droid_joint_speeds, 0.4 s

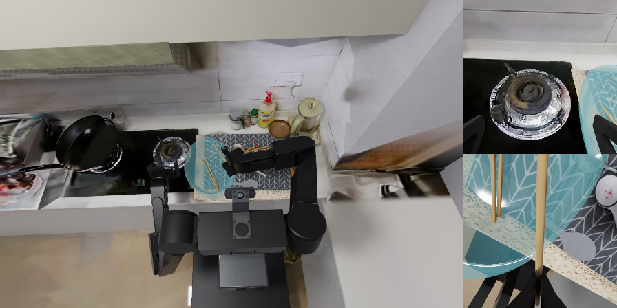R joints -73 13 96 -110 -85 -68 74, 351 16 169, 2 6 -100, 50 -86 -4, 4. L joints -7 -18 18 118 26 -5 -46, 401 347 199, 93 1 -37, 2 -100 3, 99. Camera -171 23 1298, 48 0 -88, -3 -100 -2

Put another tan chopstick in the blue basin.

[0.04, -0.38, -0.01, 0.14, -0.06, -0.53, 0.02, 1.00, 0.00, 0.00, 0.00, 0.00, 0.00, 0.00, 0.00, 0.01]
